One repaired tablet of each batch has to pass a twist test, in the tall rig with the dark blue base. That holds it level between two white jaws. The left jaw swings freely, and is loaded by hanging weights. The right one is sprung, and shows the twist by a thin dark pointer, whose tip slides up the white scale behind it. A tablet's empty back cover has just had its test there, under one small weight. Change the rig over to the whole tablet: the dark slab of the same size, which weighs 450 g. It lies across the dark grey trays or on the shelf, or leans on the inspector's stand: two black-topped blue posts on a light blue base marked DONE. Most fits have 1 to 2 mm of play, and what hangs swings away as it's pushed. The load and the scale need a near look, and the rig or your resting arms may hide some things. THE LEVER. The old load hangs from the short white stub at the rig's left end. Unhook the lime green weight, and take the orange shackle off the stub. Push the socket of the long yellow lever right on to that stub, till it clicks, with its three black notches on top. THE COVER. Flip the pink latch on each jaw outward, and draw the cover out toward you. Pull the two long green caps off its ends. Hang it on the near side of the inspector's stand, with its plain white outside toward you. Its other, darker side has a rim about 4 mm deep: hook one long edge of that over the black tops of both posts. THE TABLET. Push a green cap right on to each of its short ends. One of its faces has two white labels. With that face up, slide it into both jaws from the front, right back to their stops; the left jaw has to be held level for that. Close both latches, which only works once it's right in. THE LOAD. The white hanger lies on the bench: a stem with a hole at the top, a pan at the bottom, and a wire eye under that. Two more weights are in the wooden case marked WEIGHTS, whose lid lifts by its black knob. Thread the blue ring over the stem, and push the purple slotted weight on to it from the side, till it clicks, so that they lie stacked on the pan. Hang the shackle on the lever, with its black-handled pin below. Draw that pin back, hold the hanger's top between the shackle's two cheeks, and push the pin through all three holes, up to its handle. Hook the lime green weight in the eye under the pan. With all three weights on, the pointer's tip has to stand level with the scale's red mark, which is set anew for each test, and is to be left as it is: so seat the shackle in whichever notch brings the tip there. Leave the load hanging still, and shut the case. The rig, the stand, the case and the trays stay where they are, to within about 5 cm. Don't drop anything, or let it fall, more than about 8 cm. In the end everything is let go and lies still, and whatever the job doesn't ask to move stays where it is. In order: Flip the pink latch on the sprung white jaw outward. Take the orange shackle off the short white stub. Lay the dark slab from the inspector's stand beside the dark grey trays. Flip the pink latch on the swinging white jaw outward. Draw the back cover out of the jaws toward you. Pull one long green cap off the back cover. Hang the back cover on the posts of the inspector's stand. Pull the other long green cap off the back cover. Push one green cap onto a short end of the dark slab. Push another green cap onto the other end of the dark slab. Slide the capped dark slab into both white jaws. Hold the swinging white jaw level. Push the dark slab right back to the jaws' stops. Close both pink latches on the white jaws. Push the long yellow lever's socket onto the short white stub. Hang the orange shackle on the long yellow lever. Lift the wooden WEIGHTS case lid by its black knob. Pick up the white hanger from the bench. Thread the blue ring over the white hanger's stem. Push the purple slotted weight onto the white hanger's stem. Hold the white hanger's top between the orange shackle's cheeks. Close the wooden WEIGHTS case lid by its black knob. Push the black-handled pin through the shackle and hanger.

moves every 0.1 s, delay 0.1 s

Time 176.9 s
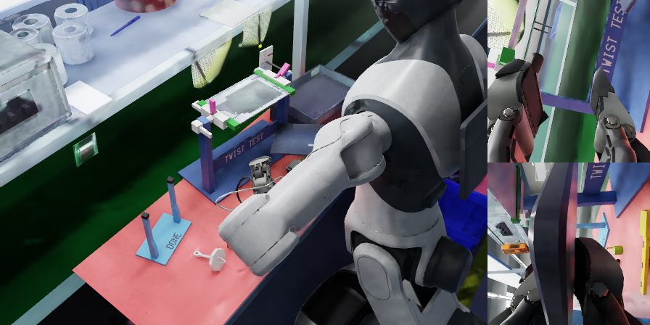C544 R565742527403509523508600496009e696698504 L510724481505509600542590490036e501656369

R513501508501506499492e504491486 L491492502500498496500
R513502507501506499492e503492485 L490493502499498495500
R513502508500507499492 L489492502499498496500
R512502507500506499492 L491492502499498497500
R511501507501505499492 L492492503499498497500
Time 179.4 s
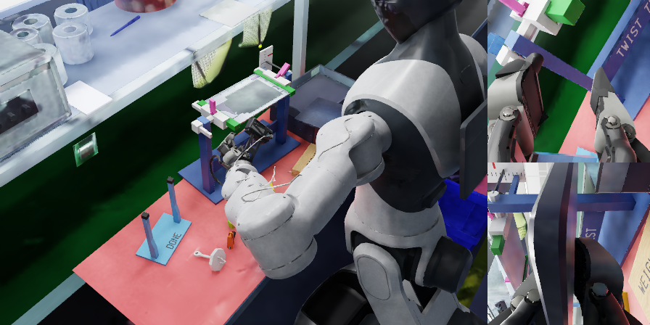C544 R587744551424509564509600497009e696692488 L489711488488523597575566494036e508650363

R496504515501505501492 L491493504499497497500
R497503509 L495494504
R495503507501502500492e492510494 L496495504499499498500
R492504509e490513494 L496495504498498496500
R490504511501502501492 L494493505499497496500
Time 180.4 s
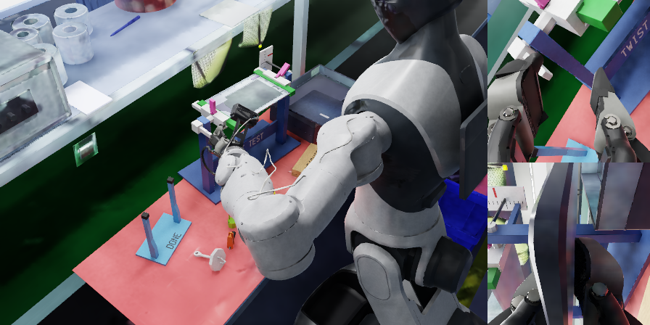C544 R581747563431504572504600498009e687705486 L483707492483531594584553498036e508651363

R492503508501502501492 L497495504500498498500
R490503509501502501492 L497496505499498496500
R489503510501502501492 L498495506499498496500
R489504511501502501492 L497494505499498496500
R489504511500502501492 L497494505499498496500
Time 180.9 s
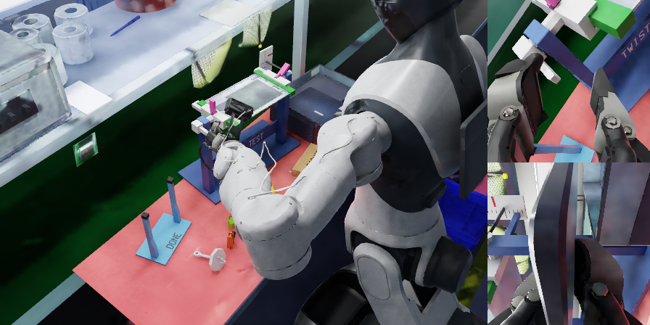C544 R577748567433502574502600499009e682711487 L481705493481534592588548501036e507651364

R489504511500502502492 L497494506499498496500
R489503511501503502492 L498495506499498496500
R492502508 L499496504
R495501503 L498494507498497493500
R498501500 L498492511496494487500
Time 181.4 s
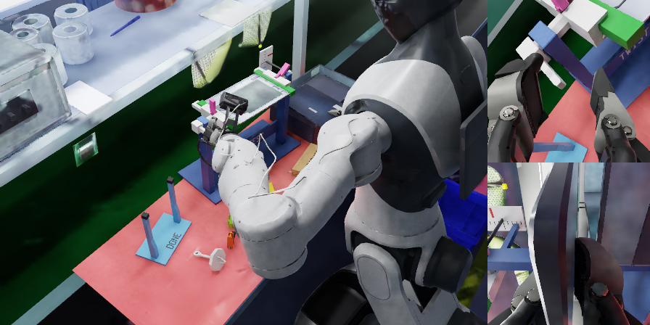C544 R573749572436500577499600500009e676716489 L479704495480539590592540504036e506652365

L498490511498496492500
L498490511498496492500
L497492511496494487500
L499491510498497491500
L498490511497496492500
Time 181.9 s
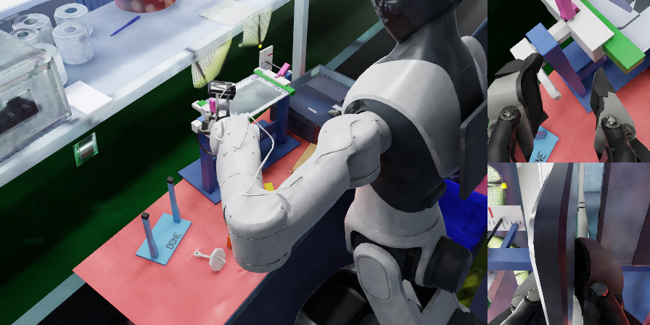C544 R572749572436500577499600500009e676717489 L478701500481549585597520511036e501654369

L497492511495494487500
L499490511498496491500
L497491510498496493500
L499493510497495490500
L498491510498495491500
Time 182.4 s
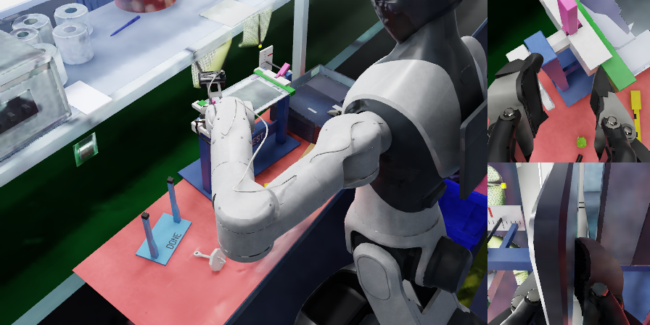C544 R572749572436500577500600500009e676717489 L477699504483559579598502519036e495655375

L498492509498496491500
L498493509498496491500
L498493509498496492500
L499493508498497494500
L498493507498498494500
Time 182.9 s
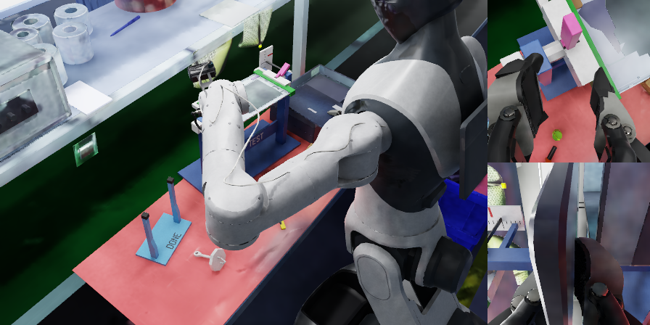C544 R572749572436500577500600500009e676717489 L477696508487565575595487528036e490656381

L499494506498498494500e493507511
L498495506498497495500e494507510
L500498506499498495500
L500498505499498495500
L500496504499498496500
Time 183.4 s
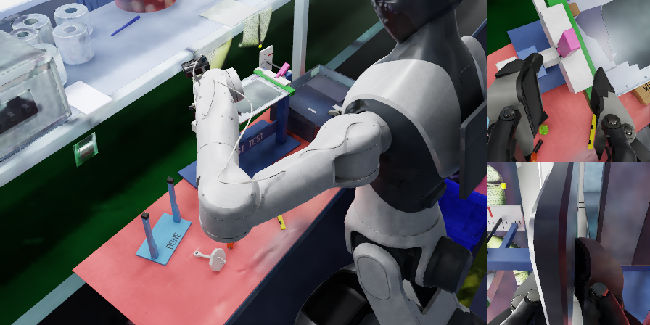C544 R572749572436500577500600500009e676717489 L476695510490568572592479532036e487658386

L500496504499499497500
L500496504499499497500
L499496504499498497500
L499496504499498496500
L500496504499498496500
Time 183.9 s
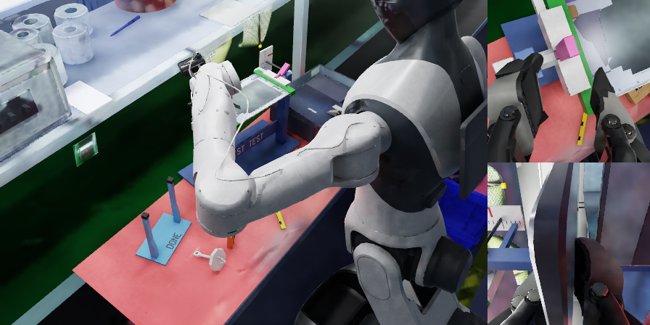C544 R572749572436500577500600500009e676717489 L476694511492571570589474536036e486658389

L500496504499498496500
L500496505499499496500
L499496505499499496500
L499496504499498497500
L500496503
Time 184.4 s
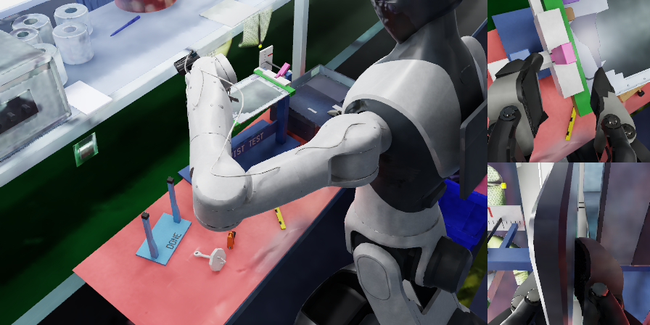C544 R572749572436500577500600500009e676717489 L475693513496573568585468541036e484658392

L501497502
L501498501
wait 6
R501503501 L500504504
R502507502502499500492 L499509508
R503508503 L499513510
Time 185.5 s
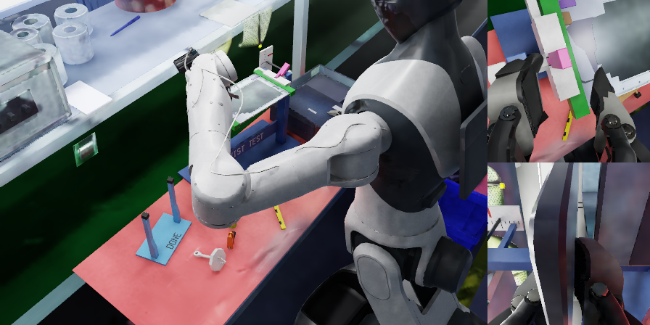C544 R572750572436500577500600500009e676717489 L476692515496573568585467541036e483658394

R502505503 L499511506
R502503503502500501492 L499510506
R501503503 L499512508
R501505502 L500513508
R501503502 L496509500500500499491
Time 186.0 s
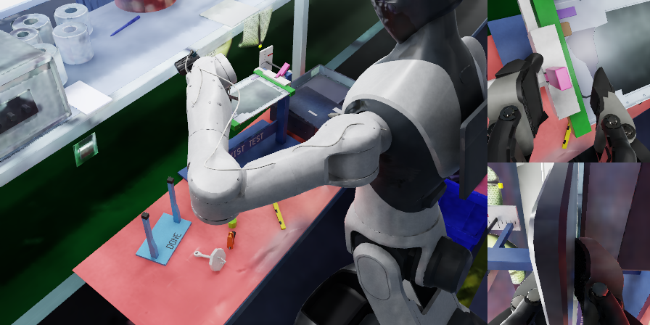C544 R573753573436498576499600503009e675718490 L475696519496573568585467541036e482660398

R501503501 L491506492500500499491
R501503501 L487505488499499500494
R501504500 L488505489
R501503500 L489507489
R501503500 L487510488
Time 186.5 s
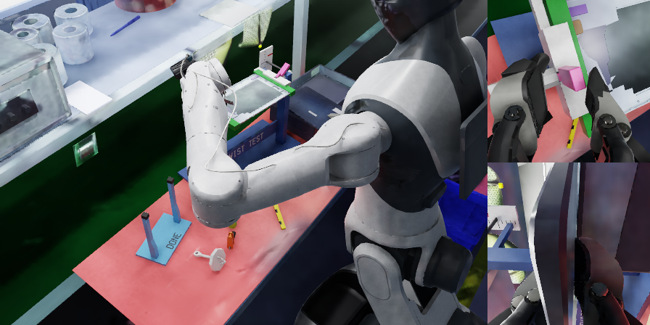C544 R573754573435496576498600503009e675718491 L472698517497573568586467540027e483660396

R501503500 L488511488
R501502500500500499526 L488512488
R501502500500500499526 L488513488
R501502500500500500520 L488512489
R501503500500500500505 L491510492
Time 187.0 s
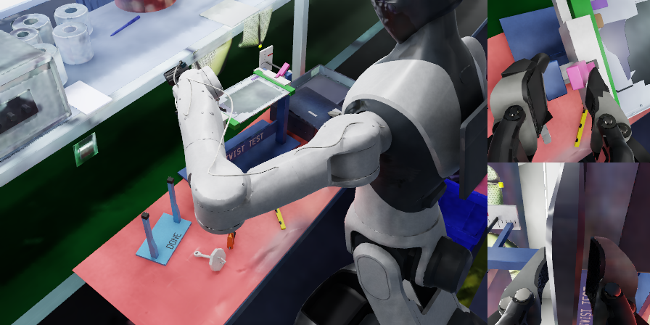C544 R573754573435496576498600504031e675718490 L468701513497573568586467540027e484660392

R501502500 L494507495
R504501496 L496506496
R508501491 L496506496
R511502488 L496506496
R511502488 L496505497
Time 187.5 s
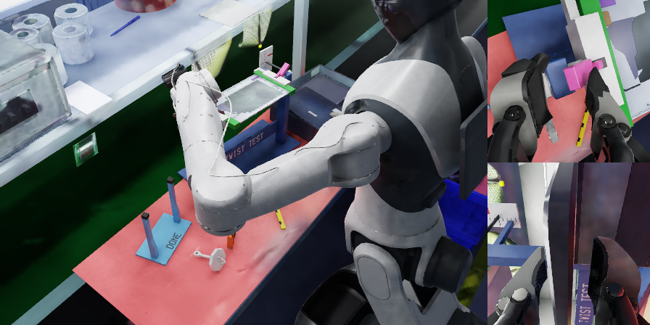C544 R575754571435496576498600504034e676717489 L467702512497573568585467540027e485660392

R510501488 L496505497
R510501488 L496505497
R510501488 L496505497
R510502488 L496505497
R510501488 L497505497
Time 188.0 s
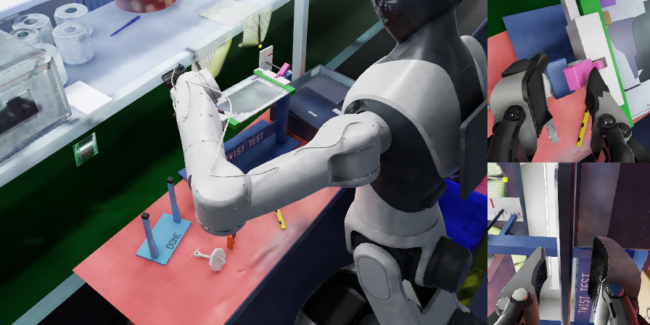C544 R580755566435496576499600504034e679713486 L467702512497573568585467540027e485660392

R510500487501500499500e503491487 L497505497
R510500487e503491486 L496505497
R511500489501501499500 L497505497
R511500489502500498500 L497505497
R511499488 L496505497
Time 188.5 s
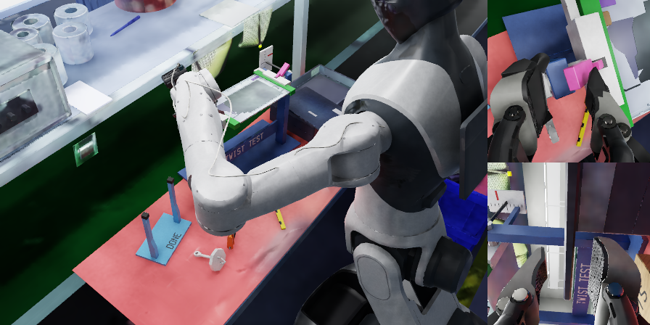C544 R585754560435495576500600506034e680709481 L467702512497573568585467540027e485660392

R509500491 L496505497
R505494496507501497500 L497505497
R503488500513502494500 L497505497
R503492501510502495500 L497505497
R503492501510502495500 L497505497
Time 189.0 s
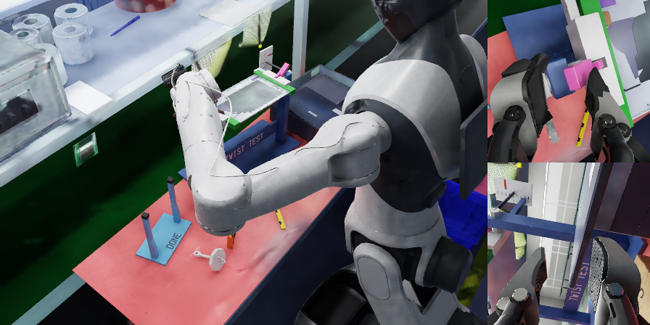C544 R587751557436490576506598518034e680707477 L467702512497573568585467540027e485660392

R503488500513502493500 L497505497
R503491500509501495500 L497505497
R503491501509501495500 L497505497
R503488501513502493500 L497505497
R503491501510502495500 L497505497
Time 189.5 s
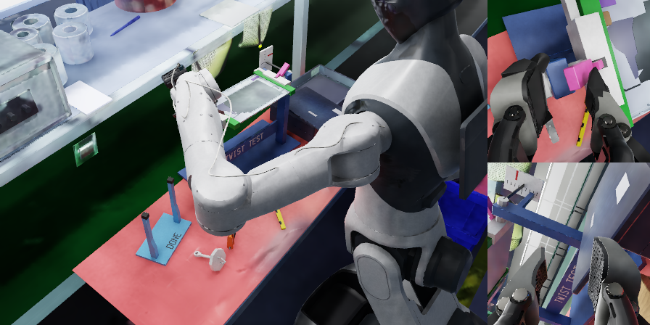C544 R588745557436482574517591537034e678707474 L467702512497573568585467540027e485660392

R503491500510502495500 L497505497
R502488500513501493500 L497505497
R502491501510501495500 L497505497
R503490501510502495500 L497505497
R502488500513502493500 L497505497
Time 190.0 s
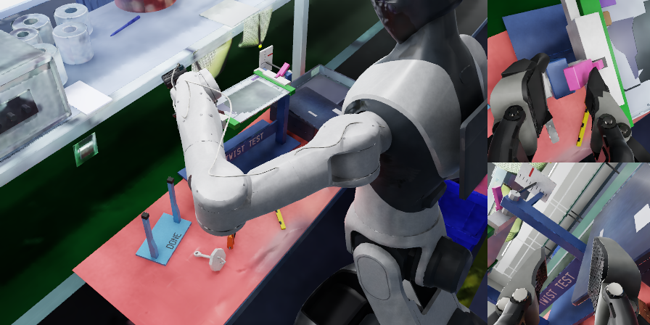C544 R589739557435474571527580554034e677707472 L467702512497573568585467540027e485660392

R502490501510501495500e501500501 L497505497
R503491501510501495500 L497505497
R502488500514501493500 L497505497
R502491500510501495500 L497505497
R502490500510501495500 L497505497
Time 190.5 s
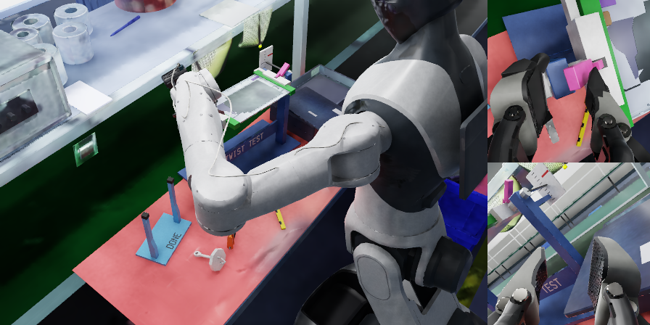C544 R589734557434466567537563568034e677707472 L467702512497573568585467540027e485660392

R501487500514501493500 L497505497
R502490501510501495500 L497505497
R502490501510501495500 L497505497
R502488500513501493500 L497505497
R502491500510501495500 L497505497
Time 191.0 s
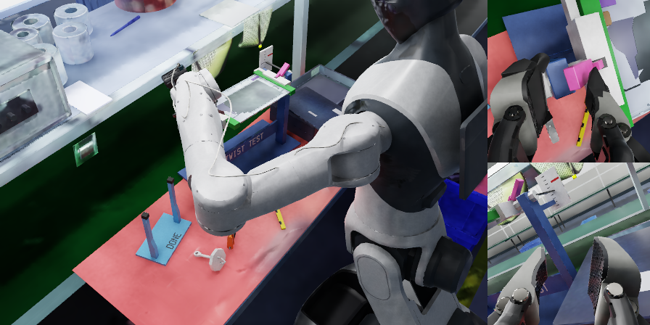C544 R590728557431461561544544578034e677706472 L467702512497573568585467540027e485660392

R501490500511501495500 L497505497
R501488499514501493500 L497505497
R502490500510500494500 L497505497
R501490500510500494500 L497505497
R500488499514501492500 L497505497
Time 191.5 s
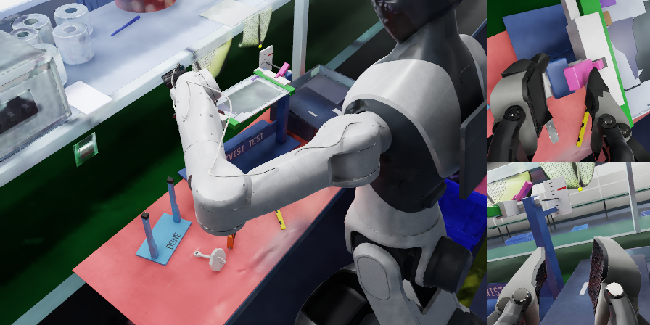C544 R591722557428457554550522584034e679706473 L467702512497573568585467540027e485660392

R500490500510501495500 L497505497
R498491499511500495500 L497505497
R495489498514500493500 L497505497
R496491500510500495500 L497505497
R494492499510500496500 L497505497
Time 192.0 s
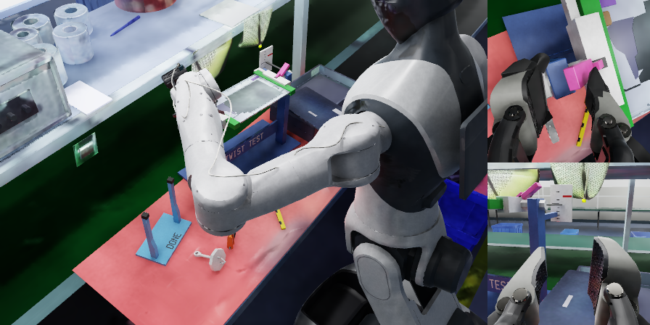C544 R589717557424454546552498585034e680706475 L467702512497573568585467540027e485660392

R491492498513500494500 L497505497
R492491498511499495500 L497505497
R491492498510499495500 L497505497
R488493498511499494500 L497505497
R488493498511499495500 L497505497
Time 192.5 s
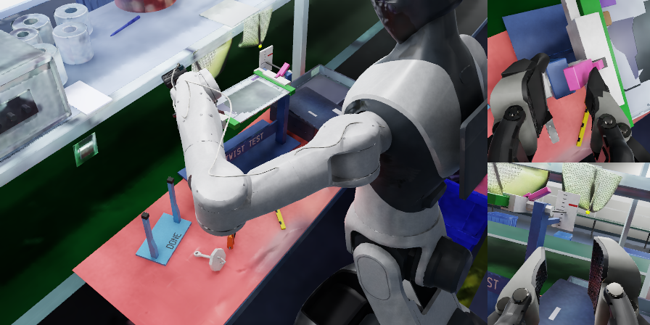C544 R585713556419454537551476583034e680707477 L467702512497573568585467540027e485660392

R488492498512500495500 L497505497
R487492498512500494500 L497505497
R488492498511499495500 L497505497
R488493498512499495500 L497505497
R487493498512499494500 L497505497
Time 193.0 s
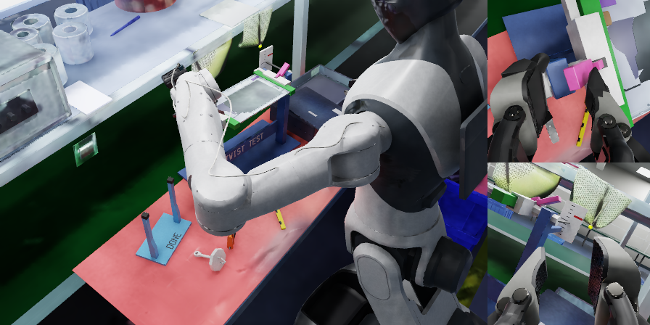C544 R580710555415455528548457577034e680709480 L467702512497573568585467540027e485660392

R488492498512499494500 L497505497
R488492497512500494500 L497505497
R488493497512500494500 L497505497
R488492497511499495500 L497505497
R487494497510499495500 L497505497
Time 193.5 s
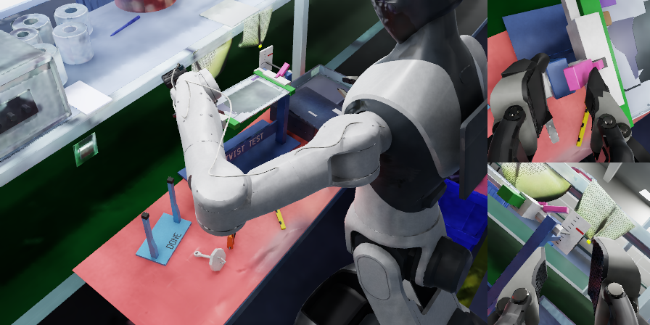C544 R573706554410460519542437565034e681711484 L467702512497573568585467540027e485660392

R486496496510499495500 L497505497
R486497495510498496500 L497505497
R487497495508498497500 L497505497
R487499495507499497500 L497505497
R486500494507498496500 L497505497
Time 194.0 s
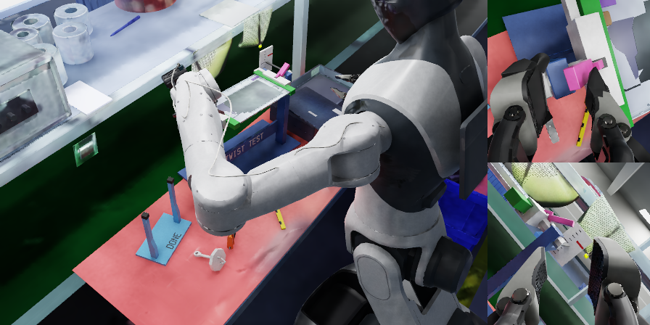C544 R566704552407465511535423553034e680713490 L467702512497573568585467540027e485660392

R485501494507498496500 L497505497
R485500493507498496500 L497505497
R486500493506498497500 L497505497
R486501493506498497500 L497505497
R485503493506498497500 L497505497
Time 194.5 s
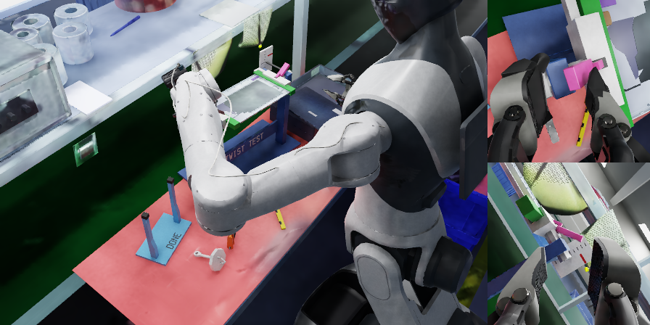C544 R559705549405471505529415543034e679716494 L467702512497573568585467540027e485660392

R485503493505498497500 L497505497
R486503493505498497500 L497505497
R486503493505497497500e499504515 L497505497
R486503493505497497500e498504516 L497505497
R490503495504498497500 L497504497
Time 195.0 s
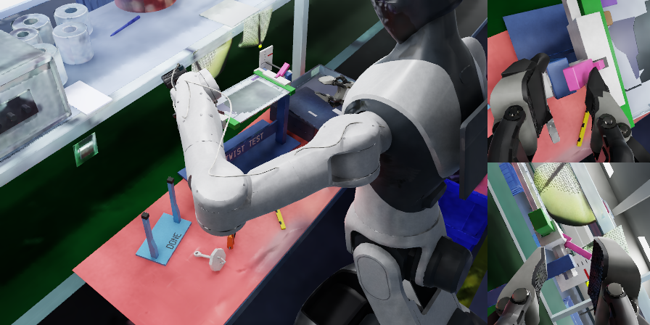C544 R553705547403475500524410536034e678718499 L467702512496573568585467540027e485660392

R490504495503499497500 L497504497
R488504494504498497500 L497504497
R486503492505498497500 L497504498
R486504494505498497500 L497504498
R486504493505498497500 L497504498
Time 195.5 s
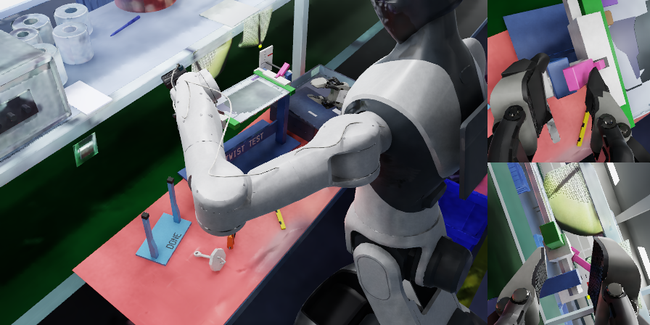C544 R547707544402480497519406529034e676720503 L467702512496573568585467540027e485660391

R486504494505498496500 L498504498
R489503494504498497500 L498504498
R489503494504498498500 L498504498
R487504494505498497500 L498504498
R486505494505498497500 L498504498
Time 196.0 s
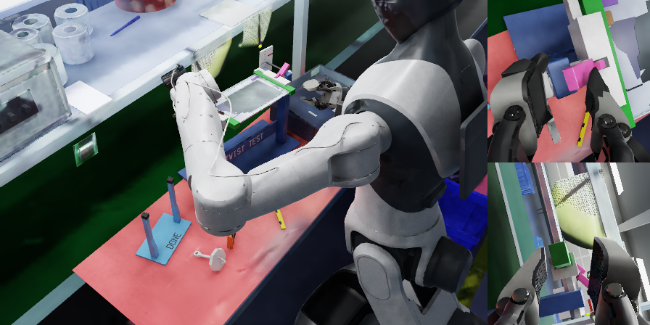C544 R541708541401485492513403521034e672723508 L467702512496573568585467540027e485660391

R486504493505498497500 L498504498
R487505493505498496500 L498504498
R488503494504498497500 L498504498
R489503495504498498500 L498504498
R493503497502499498500e498500510 L498504498
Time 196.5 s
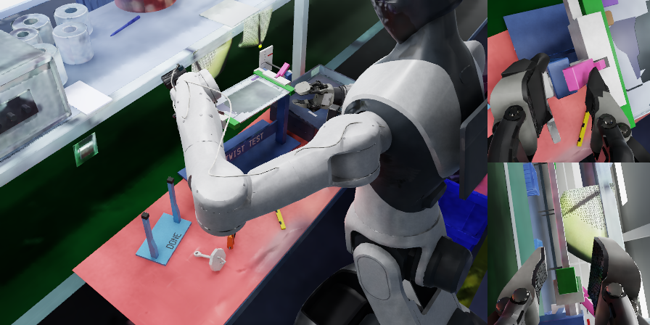C544 R535709539401490489508401514034e668725512 L467702512496573568585467540027e485660391

R494504497502499498500e499499510 L498504498
R493504495503499498500 L498504498
R492504496503499498500 L498504498
R493504497503499498500 L498504498
R494504497503499498500 L498504498
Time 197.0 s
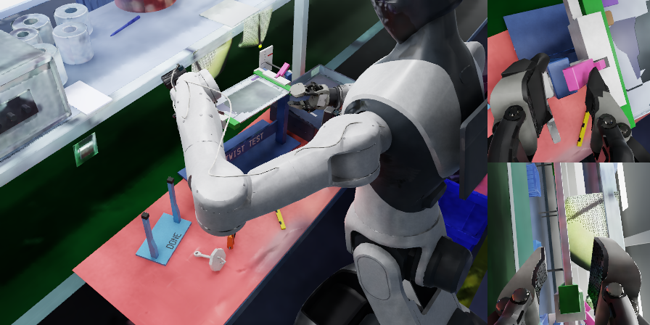C544 R531710537401493487506401510034e666725516 L467702512496573568585467540027e485660391

R494504497502499498500 L498504498
R494503497502499498500e499498513 L498504498
R495503498e500497514 L498504498
R496504497502499498500 L498504498
R496504498 L498504498
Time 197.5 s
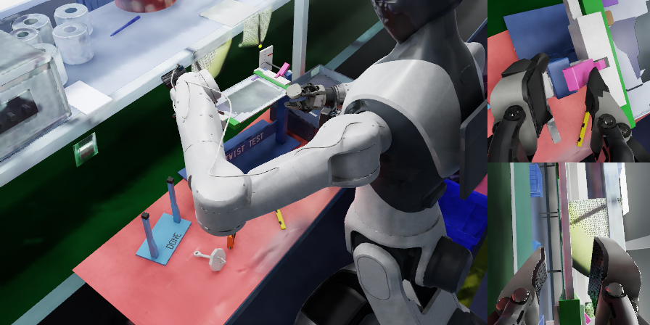C544 R528710536401496485504400506034e665725520 L467702512496573568585467540027e485660391

R496503498502499498500 L498504498
R496504498 L498504498
R496503498502500498500 L498504498
R496504498e500497511 L498504498
R497502498501499499500e500497513 L498504498
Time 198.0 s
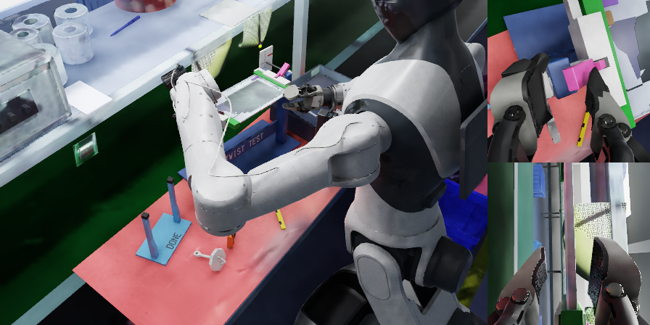C544 R526711536401498485502400503034e664726522 L467702512496573568585467540027e485660391

R497503497 L498504498
R496503498502499498500 L498504498
R496504498 L498504498
R497503499 L498504498
R499503499e501497508 L498504498
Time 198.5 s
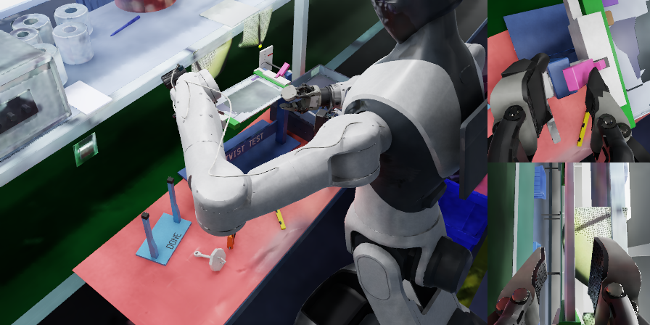C544 R525711535401499484500400501034e663725526 L467702512496573568585467540027e485660391

R500502499e502497507 L498504498
R500503499 L498504498
R500502499 L498504498
R500502500 L498504498
L498504498
L498504498
L498504498
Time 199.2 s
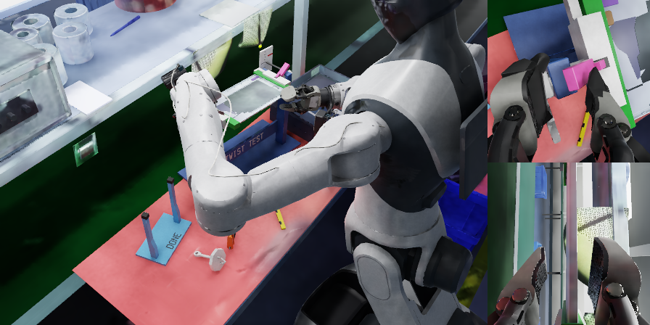C544 R524711535401500484500400501034e663725527 L467702512496573568585467540027e485660391

L498504498
L498504498
R496500499 L499498495500500500507
R492500498 L500493492500500501507
R491500499 L501489491501501501500
R491499499 L503485493502502502500
R490499499e492501508 L502485492
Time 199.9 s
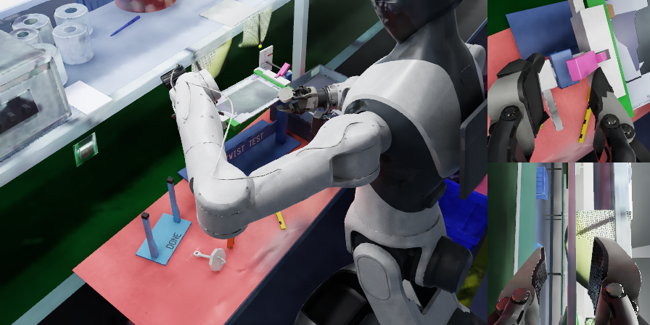C544 R522712534401501483499400501034e661725528 L467700509496573568586467540034e486659389

R490499498e492500509 L503485493501501502500
R494499499 L502490496
R492499499 L502495499503503504500
R487499498 L501497501504506506500
R485499497 L501500500504506507500
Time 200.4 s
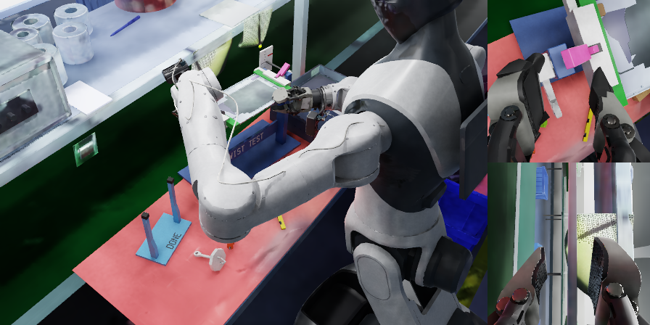C544 R518712534401501484499400501034e657726530 L467695507495571570588470537034e488658386

R485499498e487501507 L501501500504505507500
R491499499500500500494e493499508 L502501501506507509500
R497499499501500500494 L502501502508509512500
R500499500501500500488 L502502500508510513505
R500499500500500500488 L502502500507511513505
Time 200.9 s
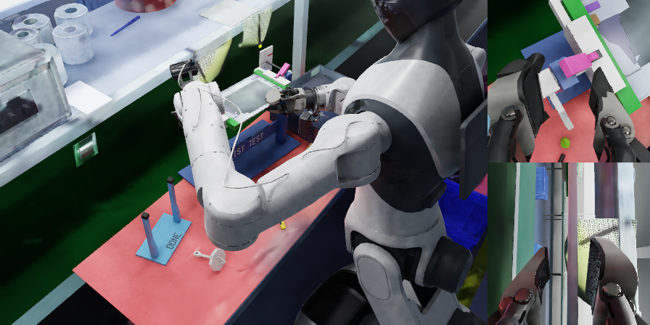C544 R513712533401501484499400501028e653727533 L468694508493560580597485520035e490657381

R500499499500500500488 L501502501507510513505
R500499497500500501489 L502502501508510513500
R503499494500500501491 L503502501508510513500
R506500491500500500493e508496504 L502502501508510513500
R509501489500500500495e511495504 L502502501508510512500
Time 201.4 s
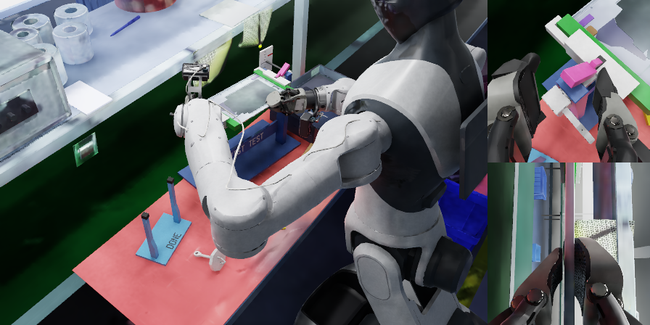C544 R514712532401500484500400500008e653727532 L468693509496545589600509500040e493657377

R511501488500499500495 L500503500507509511500
R508500491500500500495 L500503499504506507500
R507500491500500500495 L500502499503505506500
R509500490500500500504 L501500501505506508500
R511500488 L501502501505506508500
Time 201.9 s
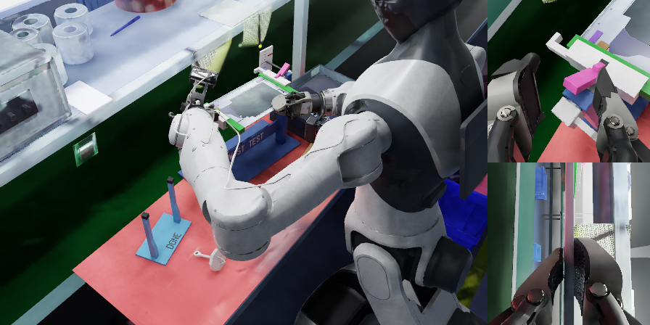C544 R517712527401500484500400500007e658725532 L469693510502534594596527488040e493658377

R508500491e509495505 L502503500503504505500
R508500491e509494506 L503502499503505505500
R510500490 L503501499505506507500
R511500488 L502503499505506507500
R508500491 L503503499503504505500
